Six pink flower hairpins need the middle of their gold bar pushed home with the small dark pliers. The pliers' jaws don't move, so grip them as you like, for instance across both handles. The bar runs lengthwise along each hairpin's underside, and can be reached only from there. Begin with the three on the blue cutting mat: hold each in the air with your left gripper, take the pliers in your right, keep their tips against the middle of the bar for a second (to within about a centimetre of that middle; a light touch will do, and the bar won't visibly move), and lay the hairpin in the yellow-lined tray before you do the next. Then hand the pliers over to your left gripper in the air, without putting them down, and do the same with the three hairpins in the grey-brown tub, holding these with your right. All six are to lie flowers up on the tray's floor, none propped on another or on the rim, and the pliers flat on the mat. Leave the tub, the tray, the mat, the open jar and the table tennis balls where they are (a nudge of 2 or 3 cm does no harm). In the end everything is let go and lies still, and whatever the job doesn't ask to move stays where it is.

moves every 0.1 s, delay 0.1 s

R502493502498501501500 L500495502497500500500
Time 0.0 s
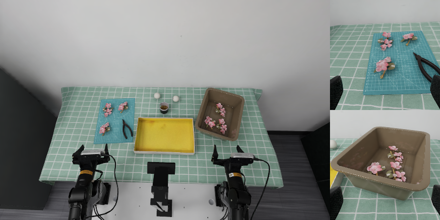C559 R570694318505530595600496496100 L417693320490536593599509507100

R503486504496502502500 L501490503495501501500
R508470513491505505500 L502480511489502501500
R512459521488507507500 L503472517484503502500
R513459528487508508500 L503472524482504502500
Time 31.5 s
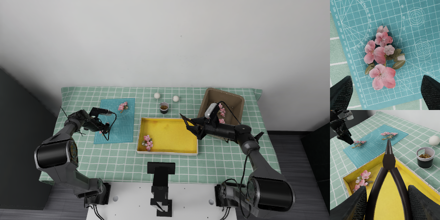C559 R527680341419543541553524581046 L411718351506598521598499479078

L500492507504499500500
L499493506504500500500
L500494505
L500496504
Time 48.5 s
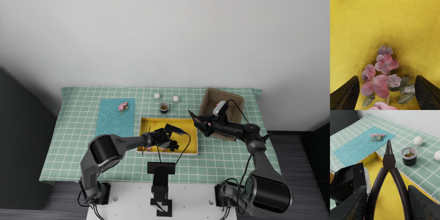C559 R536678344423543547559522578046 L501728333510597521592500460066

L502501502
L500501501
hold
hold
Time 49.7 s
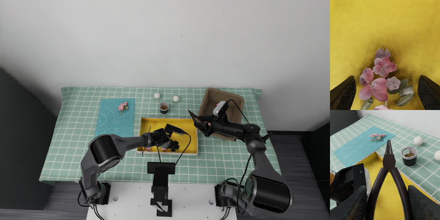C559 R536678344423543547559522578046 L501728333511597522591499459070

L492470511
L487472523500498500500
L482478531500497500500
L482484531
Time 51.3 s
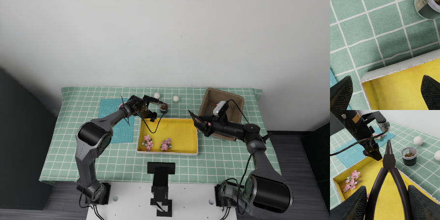C559 R536678344423543547559522578046 L469717372506597522594502465078

L466496523499499500500
L465496522
L465496521
L464496519500499499500
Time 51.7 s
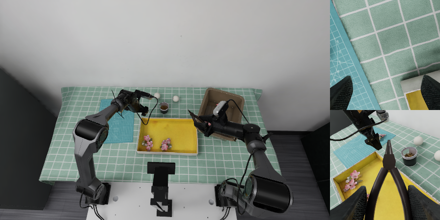C559 R536678344423543547559522578046 L458717379506597522594502466078

L463496518
L464495516
L477496511
L480496508
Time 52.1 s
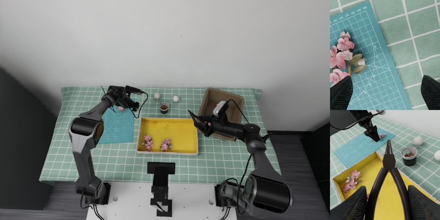C559 R536678344423543547559522578046 L445716386506597522594502467078

L482496507500500498500
L482496507
L483496507
L487496506
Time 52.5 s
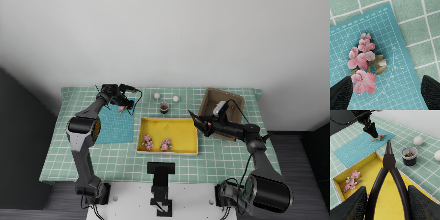C559 R536678344423543547559522578046 L438716388507597522594501467078

L491497504
L493497503
L494497503
L494496503
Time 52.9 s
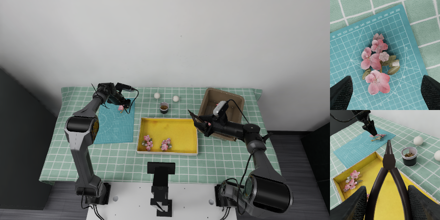C559 R536678344423543547559522578046 L434716390507597522594501467078

L494496503500500499500
L494497502
L497497502
L500497501
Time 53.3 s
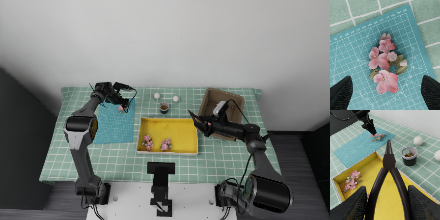C559 R536678344423543547559522578046 L432716391507597523594501467078

L502497501
L502497501
L502497500
L502497500
L502498500
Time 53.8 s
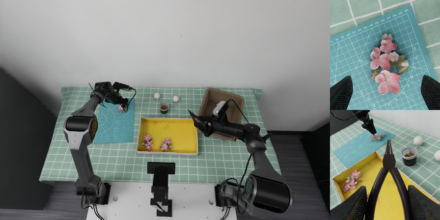C559 R536678344423543547559522578046 L431716391507597523594501467078

L501498500
hold
hold
hold
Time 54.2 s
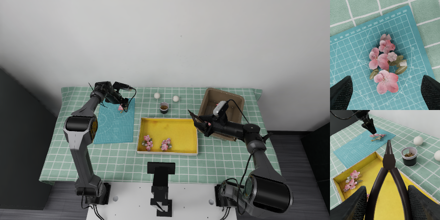C559 R536678344423543547559522578046 L432715391508597522594500467078

hold
L501506502
L502512504501499500500
L503520506
L503523507
L503523506
L504521504
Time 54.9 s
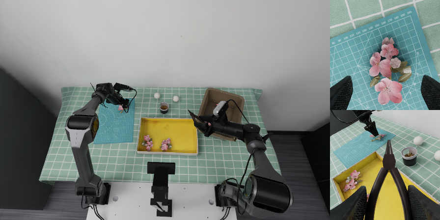C559 R536678344423543547559522578046 L432720393508597523595500468078

L505517504
L504512502
L504510502
L503510502
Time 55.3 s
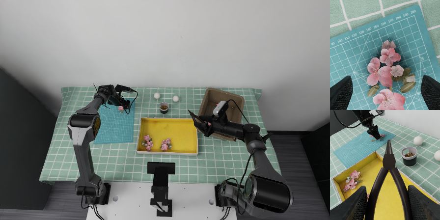C559 R536678344423543547559522578046 L432725394507597523595500468078

L504512502
L504512503
L504511502
L503507502
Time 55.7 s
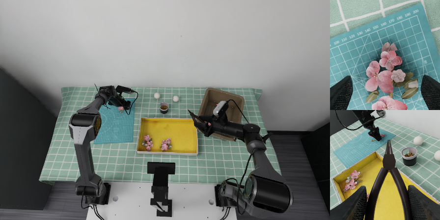C559 R536678344423543547559522578046 L432727394507597522595500469078

L503504501
L503503501
L503502501
L503502501
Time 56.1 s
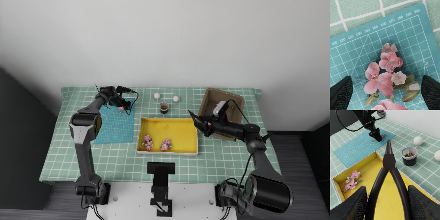C559 R536678344423543547559522578046 L432728394508597523595500469078

L503503500
L501503499
L500502499
hold
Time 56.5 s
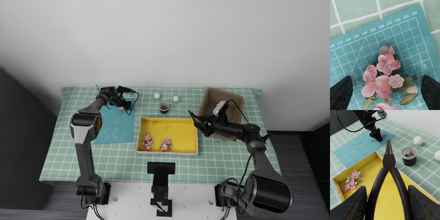C559 R536678344423543547559522578046 L433729395508597523595500468078

hold
hold
L500500500500499500469
L500500500500499500469
L500500500500499500483
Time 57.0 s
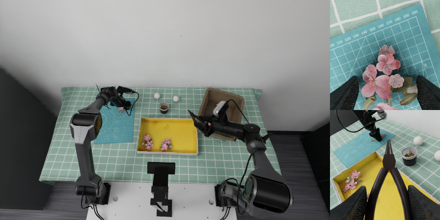C559 R536678344423543547559522578046 L433729394508597523595500468062

L500500500500500500488
L500500500500500500488
L500500500500500500488
L500492500
L501483500
L508473494499500497490
L516462489498500494490
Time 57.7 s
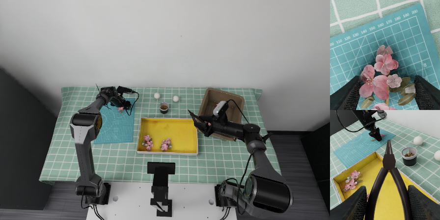C559 R536678344423543547559522578046 L433728394508597522595500469059

L516464491499500494490
L524470486499500491490
L529475481498499488490
L534478475497500486490
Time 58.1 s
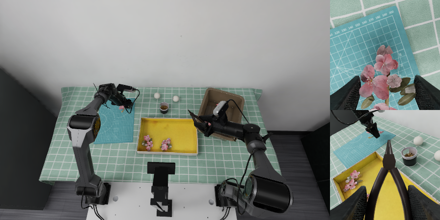C559 R536678344423543547559522578046 L439720390515597520595492470059

L527483480497500490490
R496501498500498500490 L527483479497501490490
R491502495500497500490 L529481477497501488490
R488503494501496500490 L533479473496501486490
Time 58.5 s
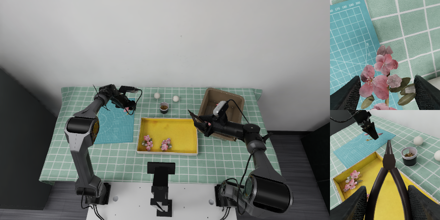C559 R536678344423543546559522578046 L448716383526595516594479472059

R489503495501496500490 L527482478497501489490
R483504490501493500490 L527481477497501488490
R475506485500490500490 L529479475497501487490
R468509481500488500490 L533477471497501485490
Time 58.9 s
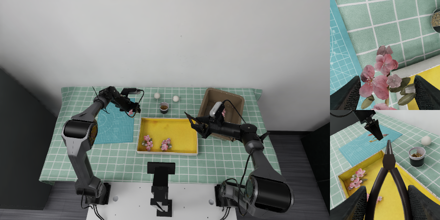C559 R531679341420543542554521582046 L456712376538592513591466475059

R475508485500491501490 L527480477498502488490
R476508484500490501490 L526479477498502488490
R474509481500489500490 L527476475498501487490
R470511477500488500490 L531474471497501485490
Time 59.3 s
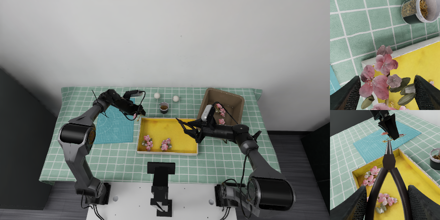C559 R522681336415543531543521588046 L465707368550586510585453477059

R477509483500491500490 L525477477498501488490
R484507488500493500490 L525476476498501487490
R488506490500495500490 L525474474498501485490
R488506490500495500490 L529471469497501483490
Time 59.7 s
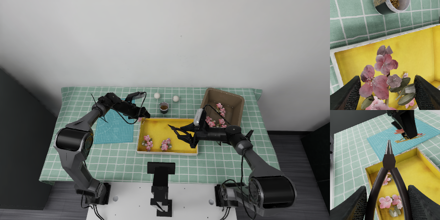C559 R514683330413543522533520592046 L474701360562578507578440481059

R491505492499496500490 L522476477498502487490
R495504496 L522475477499501487490
R498503498 L522472474499501485490
R499503499 L525469470498501484490
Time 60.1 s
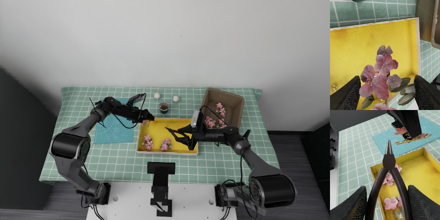C559 R513683329412543519530520593046 L480695353571570506570430485059

R498503499 L519475478499501487490
R499503499 L516476481499501488490
R499502499 L513477482499501489490
L513477481500501489490
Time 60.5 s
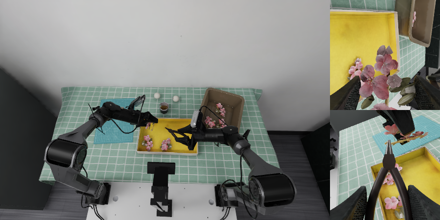C559 R512684329412544519530520593046 L485689347579561505561421489059

L512478483500501490490
L511481485501502491490
L509483487501502492490
L508484488501502493490
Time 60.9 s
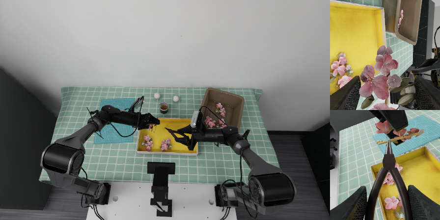C559 R512684329412544519530521593046 L488685343584554506554416491059

L507485489501502494490
L507485489501502494490
L506485489501502494490
L506485490501502494490
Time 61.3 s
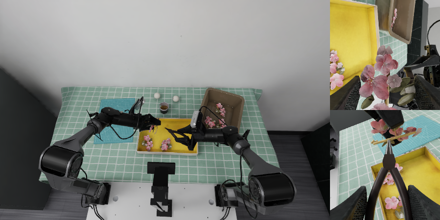C559 R512684328412544519530521593046 L489683340586550506551414493059

L505487492502502495490
L504489494502503496490
L503491495502503497490
L502491495502503497490
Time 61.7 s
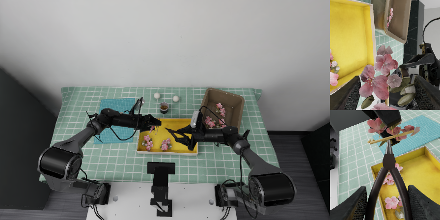C559 R512684328412544519530521593046 L490682339587548506549413494059

L502491495502503497490
L502491495502502497490
L501493497
L501495498
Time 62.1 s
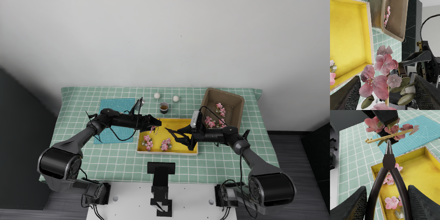C559 R512684328412544519530521593046 L491681339588547505547412492059

L500498499
hold
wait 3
R497501500
R495503500
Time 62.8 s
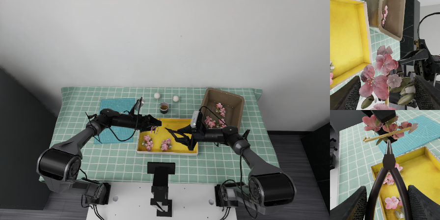C559 R512684328412543518530521593046 L491680338589546505546412491059

R491506502
R490507503
R492506504
R493504504
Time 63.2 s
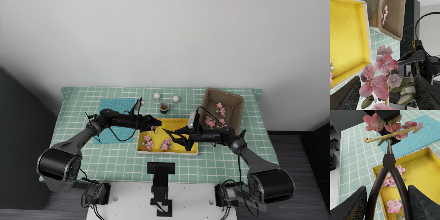C559 R509686328411543517529521593046 L491680338589546505546412491059

R493503504
R493501504
R493499504
R493496505
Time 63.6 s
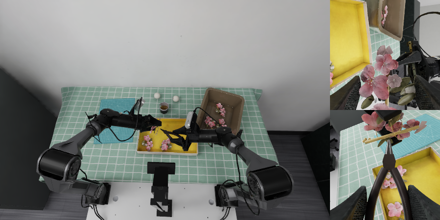C559 R507687328412544517529522593046 L491680338589546505546412491059

R495495505
R496495505
R498496505
R499496505
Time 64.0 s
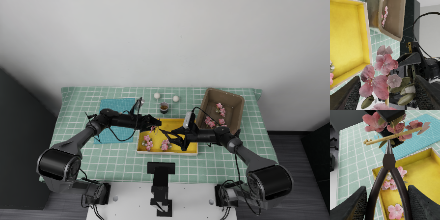C559 R505687329412544517529521593046 L490680338589546505546412491059

R499495504
R499495504
R499496504
R499496503
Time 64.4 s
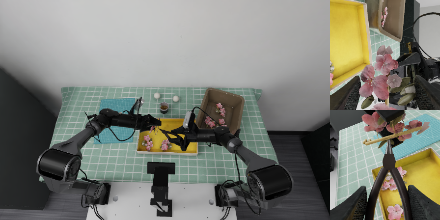C559 R505687329412544518529521593046 L490680338589545506546412491059

R499497502
R499497501
R499497501 L501501499
R499498501 L501501498
R499498501 L501501498
R499498500
R500498500
R500498500
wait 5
R504501499
R508503498
R521506496
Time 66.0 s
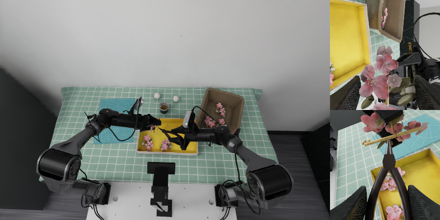C559 R505686330412544518530521593046 L490680339589545506546412491059

R532509493
R537508491497501499490 L498500503
R537509489493501498490 L496500507
R525508492487504499490 L496501504500499503490
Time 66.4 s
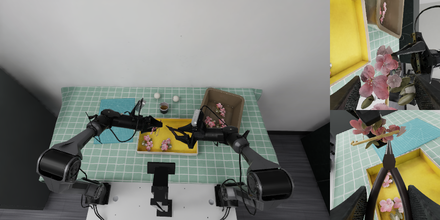C559 R514685331412541522532521592046 L492680337589545503545411491059

R515508494481507500490 L496502501499500506490
R507507498478509501490 L496504496497501512490
R504506501477511501490 L495505493496502516490
R503507503477511501490 L494506493496500520490
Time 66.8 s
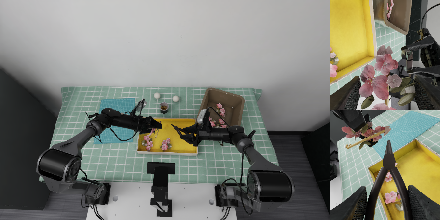C559 R519684332412542522539539583046 L491682335585553500552415492059

R503508504477512500490 L491507495497499523490
R503510505477513500490 L488508502498495524490
R503511505477513500490 L486509507499493524490
R503511506477513500490 L485511515501491523490
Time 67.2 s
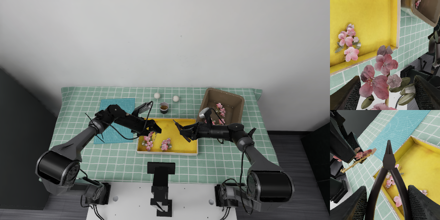C559 R519683335413543524548562563046 L487686331566575494575434496059

R503511506477513500490 L485512520502489522490
R503512507477513500490 L486516525503487522490
R503513507477513500490 L487520528503486522490
R503514507477514500490 L488523532504485522490
